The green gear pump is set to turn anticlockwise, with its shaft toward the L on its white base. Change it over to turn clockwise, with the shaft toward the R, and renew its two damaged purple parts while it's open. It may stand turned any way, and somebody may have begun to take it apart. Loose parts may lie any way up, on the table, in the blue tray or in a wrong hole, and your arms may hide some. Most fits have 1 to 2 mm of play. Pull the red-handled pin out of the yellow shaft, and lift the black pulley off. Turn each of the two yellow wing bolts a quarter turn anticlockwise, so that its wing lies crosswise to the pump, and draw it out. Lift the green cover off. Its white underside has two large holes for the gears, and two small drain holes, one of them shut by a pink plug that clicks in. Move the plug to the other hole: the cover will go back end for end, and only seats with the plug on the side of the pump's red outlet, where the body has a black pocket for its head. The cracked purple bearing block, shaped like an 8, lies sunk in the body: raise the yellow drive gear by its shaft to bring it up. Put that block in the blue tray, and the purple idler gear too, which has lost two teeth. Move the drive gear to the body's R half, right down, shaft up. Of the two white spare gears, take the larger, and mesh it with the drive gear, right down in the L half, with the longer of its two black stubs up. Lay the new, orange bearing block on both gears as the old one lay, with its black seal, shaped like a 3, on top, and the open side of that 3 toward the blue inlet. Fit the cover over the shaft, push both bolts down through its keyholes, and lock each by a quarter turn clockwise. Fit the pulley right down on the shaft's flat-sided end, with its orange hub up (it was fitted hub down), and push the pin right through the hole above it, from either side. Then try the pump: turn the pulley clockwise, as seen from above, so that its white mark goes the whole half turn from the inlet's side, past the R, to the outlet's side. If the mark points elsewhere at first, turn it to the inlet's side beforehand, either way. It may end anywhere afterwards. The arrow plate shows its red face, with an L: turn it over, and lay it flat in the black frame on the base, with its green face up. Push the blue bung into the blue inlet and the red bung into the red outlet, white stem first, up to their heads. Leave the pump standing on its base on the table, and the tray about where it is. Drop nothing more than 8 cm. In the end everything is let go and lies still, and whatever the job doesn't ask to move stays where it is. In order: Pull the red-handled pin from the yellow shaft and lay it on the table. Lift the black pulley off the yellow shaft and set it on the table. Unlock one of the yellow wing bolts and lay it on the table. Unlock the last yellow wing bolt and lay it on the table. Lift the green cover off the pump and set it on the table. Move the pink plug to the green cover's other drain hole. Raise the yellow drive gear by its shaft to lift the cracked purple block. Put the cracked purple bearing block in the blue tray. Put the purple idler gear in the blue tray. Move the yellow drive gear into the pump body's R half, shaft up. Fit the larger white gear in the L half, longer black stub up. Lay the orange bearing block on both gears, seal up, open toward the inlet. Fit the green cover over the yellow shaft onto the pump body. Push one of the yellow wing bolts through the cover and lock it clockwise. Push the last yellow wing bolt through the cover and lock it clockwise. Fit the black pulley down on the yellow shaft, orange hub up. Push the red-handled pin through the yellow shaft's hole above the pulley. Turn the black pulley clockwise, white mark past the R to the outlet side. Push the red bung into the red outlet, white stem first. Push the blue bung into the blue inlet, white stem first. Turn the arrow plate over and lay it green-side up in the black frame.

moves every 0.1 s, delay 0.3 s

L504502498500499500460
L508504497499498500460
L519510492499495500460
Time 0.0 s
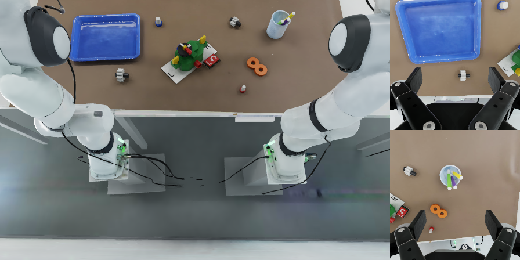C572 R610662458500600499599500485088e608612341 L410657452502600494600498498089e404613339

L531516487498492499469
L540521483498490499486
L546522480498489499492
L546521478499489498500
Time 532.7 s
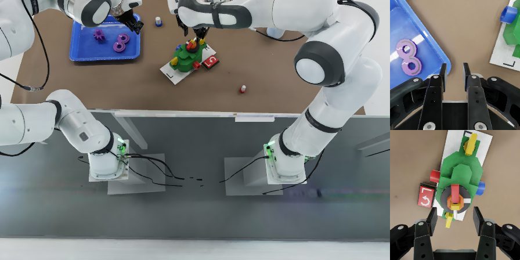C572 R501714423499600500416499554058e584616341 L444704424512597521584501446025e373617311

R501499503
R501499502
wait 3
R501505501
R501510501
R500517501
R500520500
R501521499
R502517498
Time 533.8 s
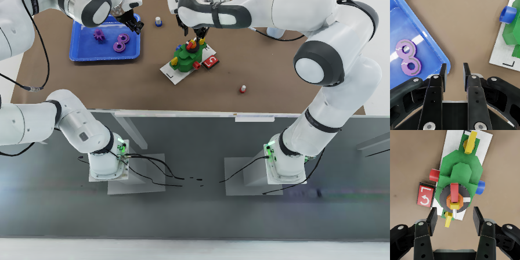C572 R501715424500600501416500554058e584616342 L444704424512597521584501446025e373617311

R503514497
R504511496
R504511496
R504509496
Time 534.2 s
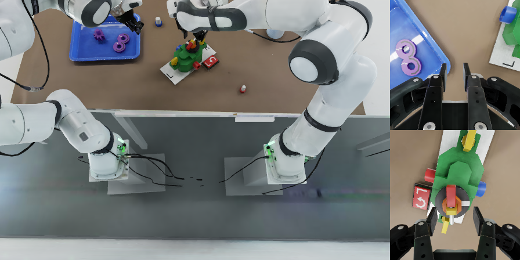C572 R500721425500600501416500554058e582618343 L444704424512597521584501446025e373617311

R504510496
R503510496
R503508496
R503506496
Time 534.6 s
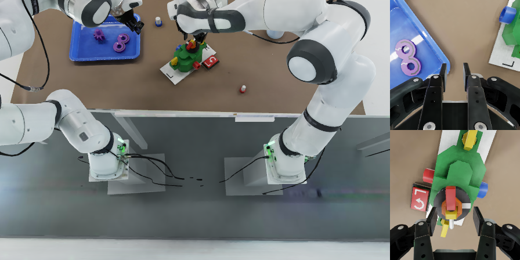C572 R501723425500600501416500554058e581618344 L444704424512597521584501446025e373617311

R503503496
R503502496
R503501496
R503501496
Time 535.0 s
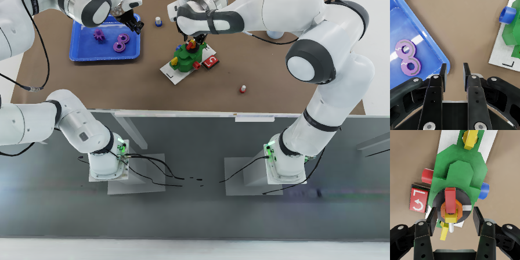C572 R501725425501600501416500554058e581618344 L444704424513597521584501446025e373617311

R502500496
R502500496
R502499496
R502499496
R502499496
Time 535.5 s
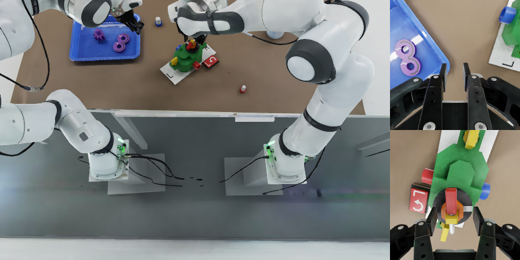C572 R501725425501600501416500554058e581618344 L444704424513597521584501446025e373617311

R502499496
R502499496
R502498497
R502498497
R502497497
R502497497
R501497497
R501496497
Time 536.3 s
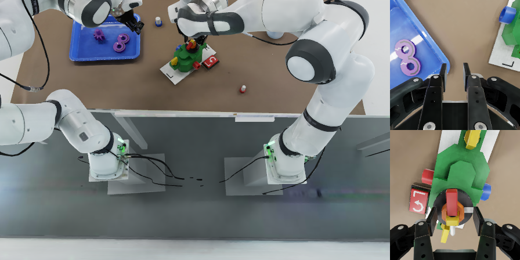C572 R501726424500600501416500554058e581618344 L444704424513597521584501446025e373617311

R501496497
R501496497
R501497497
R501497497
R501497497
R501498498
R501498498
R501498498
R501499498
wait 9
R499500500499500500460
R499500500500500500460
R499500500500500500460
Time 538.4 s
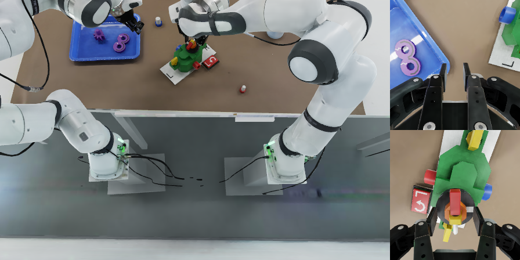C572 R502725424500600501416500554058e582618343 L444704424513597521584501446025e373617311

R499500500500500500460
R499500500500500500467
R499500500500500500467
R499500500500500500467
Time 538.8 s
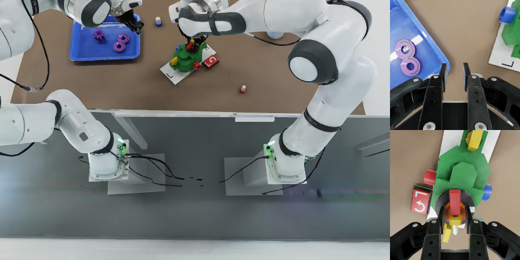C572 R501725424500600501416500554032e582618343 L444704424513597521584501446025e373617311

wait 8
R500500501500508500490
R500500501500515500490
R500500501500529500490
R500500501500539500490
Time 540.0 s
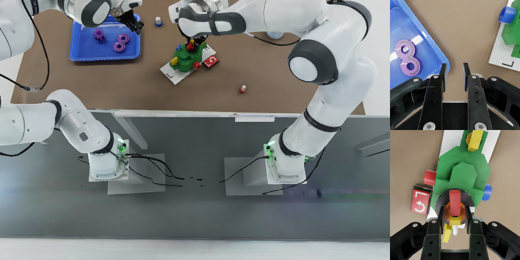C572 R501725424500600501417500556032e582618343 L444704424513597521584501446025e373617311

R500500501500545500490
R500500501500548500490
R500500501500549500490
R500500501500549500490
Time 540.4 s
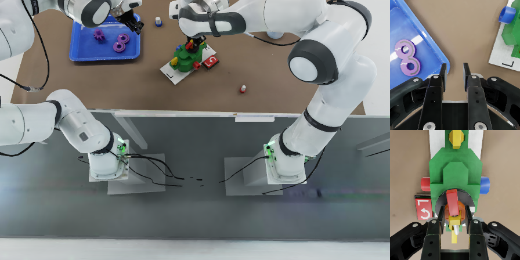C572 R501725424500600500441499581032e582618343 L444704424513597521584501446025e373617311

R500500501500549500490
R500501501500550500490
R500501501499550500490
R500501501499550499490
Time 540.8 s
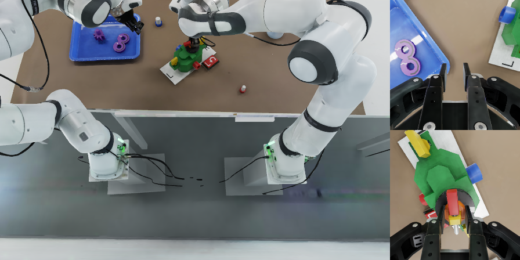C572 R501725424500600500482500598032e581618343 L444704424513597521584501446025e373617311

R500501501500549499490
R500501501500549499490
R500501501500549499490
R500501501499550499490
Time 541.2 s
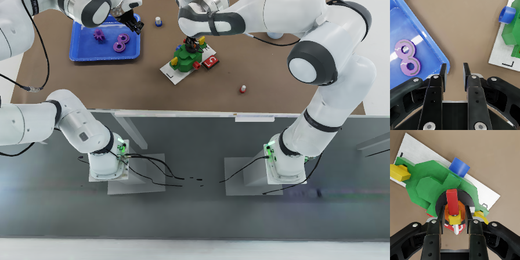C572 R502725424500600500539500592032e581618343 L444704424513597521584501446025e373617311

R500501501499550499490
R500501502499550499490
R500502501499549499490
R500502501499549499490
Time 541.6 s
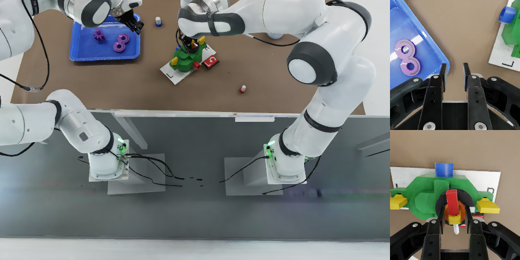C572 R502725424499600500580501560033e581617342 L444704424513597521584501446025e373617311

R500502501499550498490
R500502502499550498490
R501503502499550498490
R501503502499549498490
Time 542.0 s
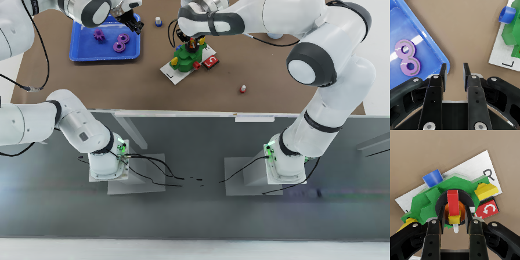C572 R502724424499600500598501519033e581617342 L444704424513597521584501446025e373617311

R501503502499549498490
R501503502499549498490
R501503502499550498490
R501503502499550498490
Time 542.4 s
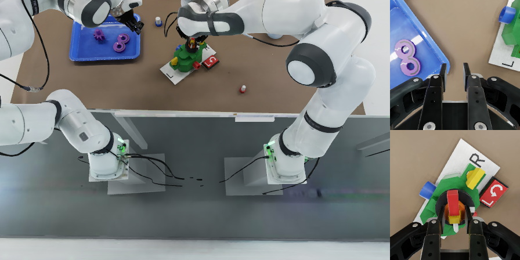C572 R502724424498600500592502461033e580617341 L444704424513597521584501446025e373617311

R500503501499542498490
R500503501499534498490
R500503501499521498490
R500503501499512498490
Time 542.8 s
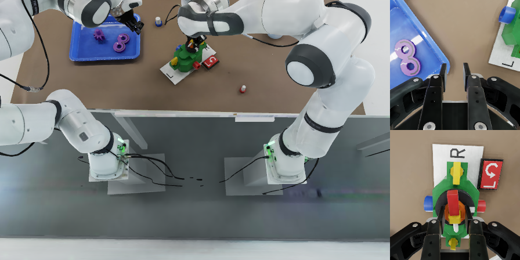C572 R502724423498600500566501425033e580617341 L444704424513597521584501446025e373617311

R501503502499506498490
R501503502499503498490
R501503502500502497490
R501503501
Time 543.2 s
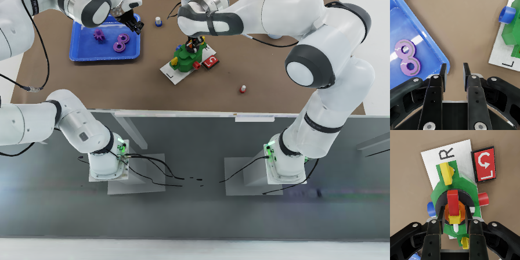C572 R502724423498600500548501412033e580617341 L444704424513597521584501446025e373617311

R501503501
R501503501
R501503501
R500503501
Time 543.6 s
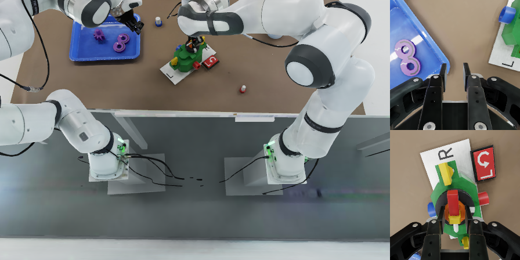C572 R502724423497600500546501411033e580617341 L444704424513597521584501446025e373617311

R500503502
R500501503
R500500503
R500500503
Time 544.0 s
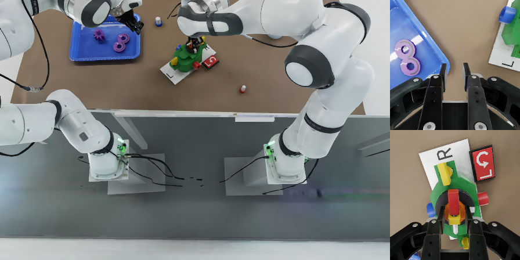C572 R502725423498600500546501411033e580618341 L444704424513597521584501446025e373617311

R500500503500500498514
R500500503500500498513
R500500503500500499513
R500500503500500499510
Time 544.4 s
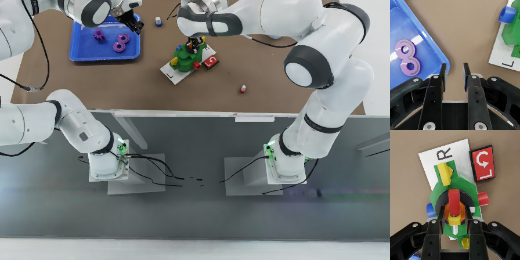C572 R502725423498600500545500411033e579618341 L444704424513597521584501446025e373617311

R500499504
R500499504
R499499504
R499499503
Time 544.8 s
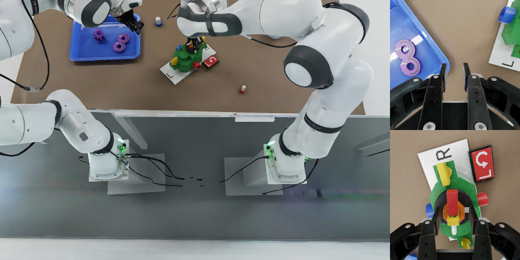C572 R502725423499600499545500411046e579618341 L444704424513597521584501446025e373617311

R499499503
R499500503
R499500503
R499500503
R499499503
R499499503
R499499503
R499499503
R499500502
R499500502
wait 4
R500495501
R500491501
R500481501
R500473500
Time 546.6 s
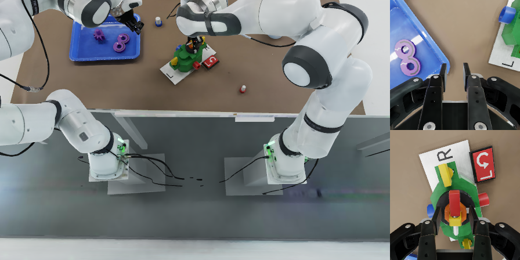C572 R502725423499600500545500411046e579618341 L444704424513597521584501446025e373617311

R507464496499498501500
R515457492498497503500
R529470485495495506500
R540485479493493510500
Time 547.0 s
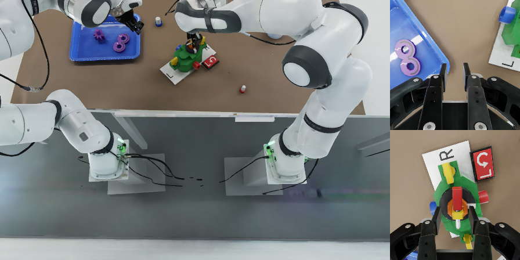C572 R501720424500600499545499411046e580617340 L444704424513597521584501446025e373617311

R547500473491491512500
R538506475493493511500
R537509473493493512500
R536510472493492513500
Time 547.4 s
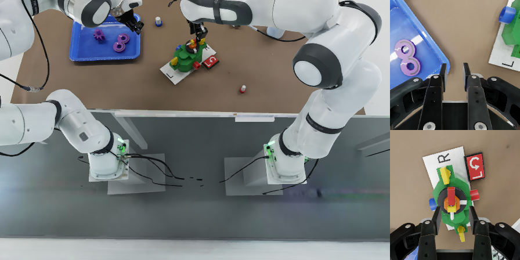C572 R509713422495600493549496413046e586615339 L444704424513597521584501446025e373617311

R539512470492491515500
R532508477495494513500
R533508476495494514500
R534508473494493514500
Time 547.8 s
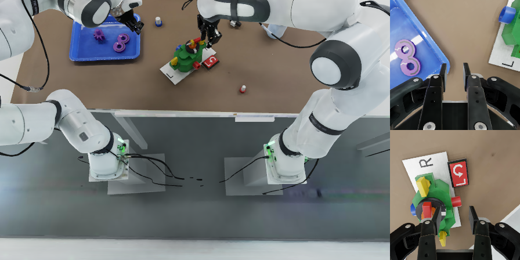C572 R519717416489598484555492417046e595612337 L444704424513597521584501446025e373617311

R539510471493492515500
R531507476495494513500
R533506474494494513500
R533506471494494514500
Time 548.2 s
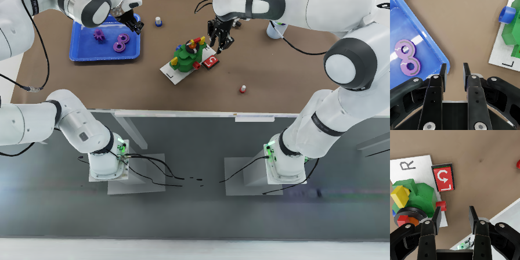C572 R529720411481595475560492421046e601611335 L444704424513597521584501446025e373617311

R538508468492493515500
R530505473494494513500
R532505472494494514500
R532505471493493514500
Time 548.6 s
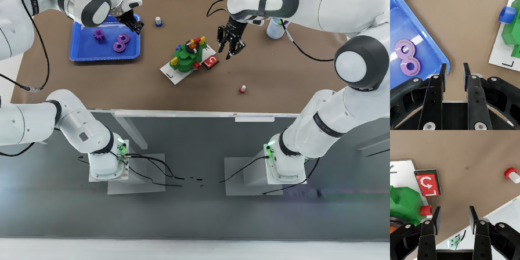C572 R537724407475592469564492424046e606610334 L444704424513597521584501446025e373617311

R537507468492493515500
R528504474494495513500
R528505473494495514500
R527504472494494514500
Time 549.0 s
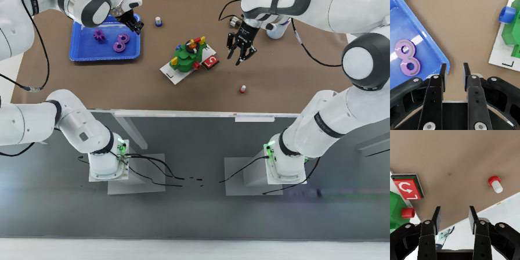C572 R549727401469586459570492429046e611610333 L444704424513597521584501446025e373617311

R528505472494494514500
R525504475495496513500
R518506477496497512500
R512508478497497510500
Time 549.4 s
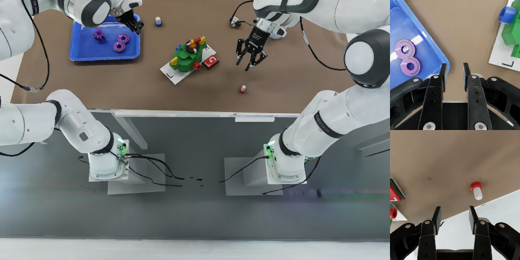C572 R558730396464579451575493434046e613610333 L444704424513597521584501446025e373617311

R507509479497497509500
R505509481498498508500
R505509484498498507500
R504508487499499506500
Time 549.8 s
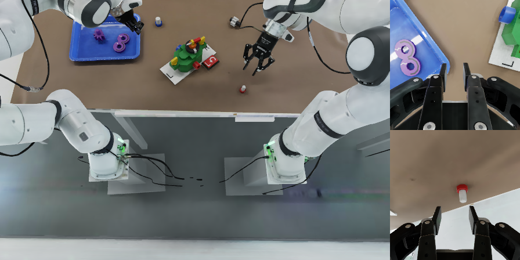C572 R564732391460574446577495437046e614611333 L444704424513597521584501446025e373617311

R501508488499499505500
R499509488499500504500
R497510487500500504500
R497509489500500504500
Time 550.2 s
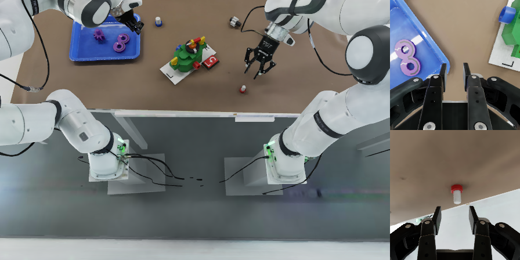C572 R565733389459572444578496438046e614611334 L444704424513597521584501446025e373617311

R497507491501500504500
R497506493501500504500
R497505494502500504500
R498505494502500504500
